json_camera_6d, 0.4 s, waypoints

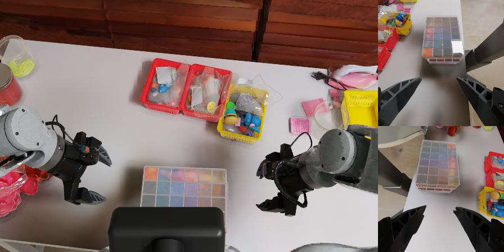R 162 140 965, -50 35 79, 4 -91 42, 64. L -187 120 969, 51 43 75, -5 88 -47, 78. Camera 1059, 0 -47 -88
{"right": {"position": [0.162, 0.140, 0.965], "rotation": [-0.864, -0.241, -0.441, 0.039, -0.907, 0.420], "gripper": 0.064}, "left": {"position": [-0.187, 0.120, 0.969], "rotation": [0.859, -0.201, -0.470, -0.052, 0.881, -0.470], "gripper": 0.078}}

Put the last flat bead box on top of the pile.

{"right": {"position": [0.168, 0.134, 0.964], "rotation": [-0.869, -0.234, -0.437, 0.038, -0.910, 0.412], "gripper": 0.078}, "left": {"position": [-0.192, 0.115, 0.968], "rotation": [0.859, -0.202, -0.470, -0.046, 0.885, -0.464], "gripper": 0.079}}
